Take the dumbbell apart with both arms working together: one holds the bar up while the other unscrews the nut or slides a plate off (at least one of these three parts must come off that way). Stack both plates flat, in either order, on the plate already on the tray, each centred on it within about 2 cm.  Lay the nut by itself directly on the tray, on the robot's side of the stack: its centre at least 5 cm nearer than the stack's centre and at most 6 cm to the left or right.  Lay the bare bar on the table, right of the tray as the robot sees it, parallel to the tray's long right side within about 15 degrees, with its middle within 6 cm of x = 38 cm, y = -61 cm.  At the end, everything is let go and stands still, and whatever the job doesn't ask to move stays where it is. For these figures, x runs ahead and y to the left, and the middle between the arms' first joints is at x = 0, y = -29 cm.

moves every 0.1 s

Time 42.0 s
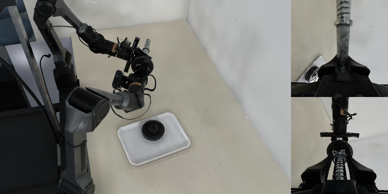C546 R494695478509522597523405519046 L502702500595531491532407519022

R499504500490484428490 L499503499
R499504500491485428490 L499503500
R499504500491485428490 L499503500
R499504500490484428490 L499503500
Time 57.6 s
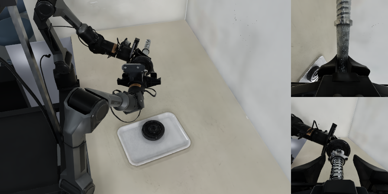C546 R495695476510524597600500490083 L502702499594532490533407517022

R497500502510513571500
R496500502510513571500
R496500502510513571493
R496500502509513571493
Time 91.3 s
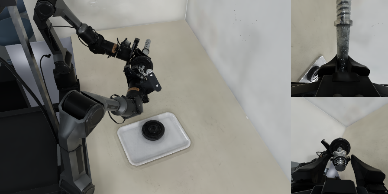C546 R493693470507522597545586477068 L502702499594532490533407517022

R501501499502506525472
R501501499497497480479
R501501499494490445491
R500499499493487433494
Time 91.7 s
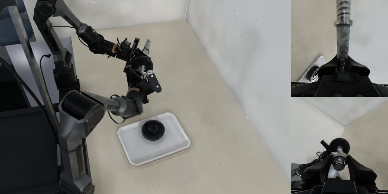C546 R494694470507523597551583476046 L502702499594532490533407518022

R500499499493486430494
R500499499493486430494
R500499499493486430504
R500498499493486430500
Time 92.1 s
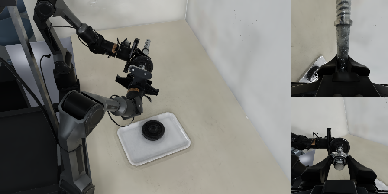C546 R493694470508524597597519487046 L502702499594532490533407518022

R500498499493485430500
R499498499493485430500
R499498500493485430500
R499498500493485429500
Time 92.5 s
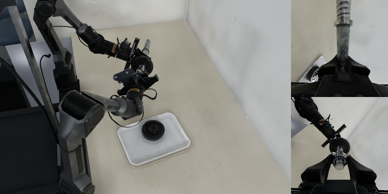C546 R493694470509523597583444506046 L502702499594532490533407518022

R498498500492484429500
R498499500492484429500
R498499500492484429500
R499499500492484429500
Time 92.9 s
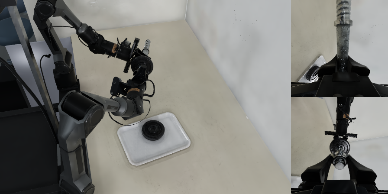C546 R493694469509523597517404521046 L502702499594532490533407519022

R499500500492485429500
R499500500492485429500
R499501500492485429500
R499501500491485429500
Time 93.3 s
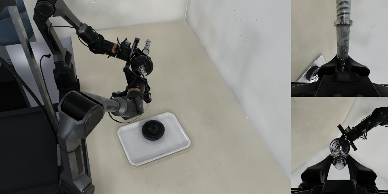C546 R494694469509522597448418523046 L502702499594531490533407519022

R499501500496495475538
R500502500502504520538
R500501500506511555525
R499501500507514567505
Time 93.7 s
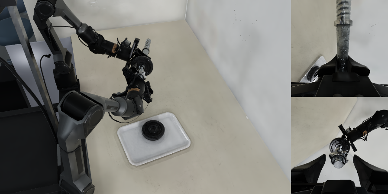C546 R493694469509523597452416524083 L502702499594532490533407516022

R499501500508514571500
R500501500508514571500
R499501500508514572500
R499501500508514572500
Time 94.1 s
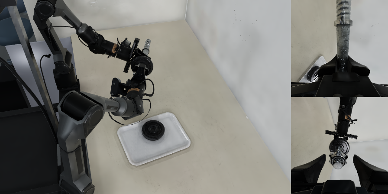C546 R493693469508523597520404521083 L502702499594532490533407517022

R499501500508514572500
R499502500508514572500
R499502500508515572500
R499502500508515572500
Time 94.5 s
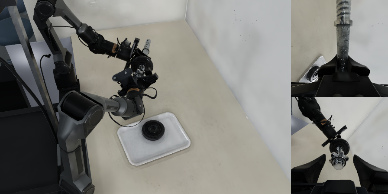C546 R493693469508523597590456503083 L502702499594532490533407517022

R499502500508515572500
R500502500508515572500
R500502500508515572500
R500502500508515572500
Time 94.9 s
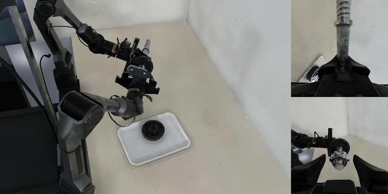C546 R493693469507523597596524487083 L502702499594532490533407517022

R500501500508516572500
R500502500508516572500
R500502500508516572486
R500502499508515571486
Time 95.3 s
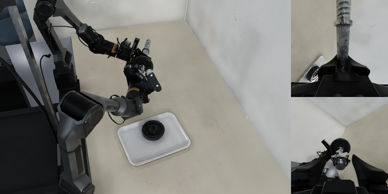C546 R494693469507522597537590477073 L502702499594532490533407517022

R500502499505511548493
R500502499502506526500
R500502499500503509500
R501502499500501503500
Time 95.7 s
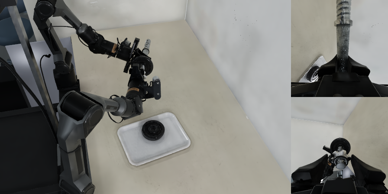C546 R494693469507522597505597478069 L502702499594532490533407517022

R501502499
R501502499
R500502499
R501502499
hold
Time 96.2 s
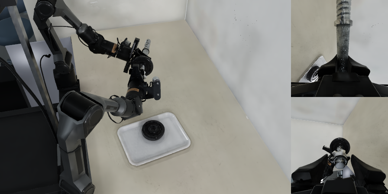C546 R493693469507522597505597477069 L502702499594532490533407517022

hold
hold
R500500500497496477471
R500500500495491455471
R500500500493487437485
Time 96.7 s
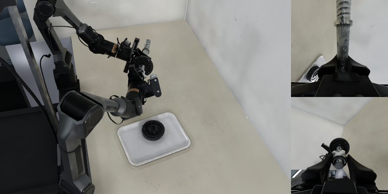C546 R494694469508523597532592476046 L502702499594532490533407518022

R500499500492486431494
R499499500492485429494
R499499500492485429494
R500499500492485429504
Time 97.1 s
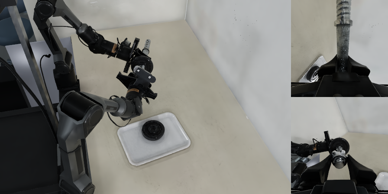C546 R493694469508523597590540483046 L502702499594532490533407518022

R499499500492485429500
R499499500492484429500
R499499500492484429500
R499498500492484429500
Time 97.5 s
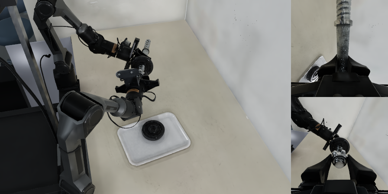C546 R493694469509523597593464500046 L502702499594532490533407518022

R499499500492484429500
R498499500492484428500
R498499500492484428500
R498499500492483428500
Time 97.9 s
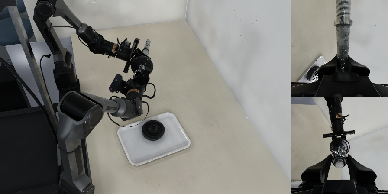C546 R493694468509523597538409518046 L502702499594532490533407518022

R498499500492484429500
R498499500492484429500
R498500501491484429500
R498500501491484429500
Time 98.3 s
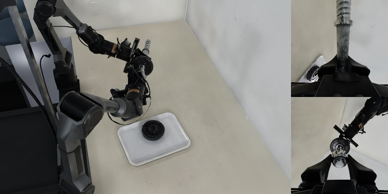C546 R493694468509522597459412524046 L502702499594532490533407518022

R499500500491484429500
R499500500497494474538
R499500501502503519538
R499500501506510554525
